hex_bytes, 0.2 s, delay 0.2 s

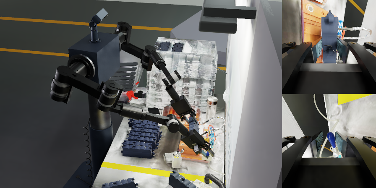R 397 1319 1617, 68 74 3, -71 63 31, 33. L 326 1260 1869, 52 85 8, 85 -52 -9, 34. Base. Head 8 45. Camera 1425, 0 49 87, 100 0 0

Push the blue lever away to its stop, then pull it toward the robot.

7F881A8057F17FE7FB98E8EF99A67081A8778BAA8D800800800800800
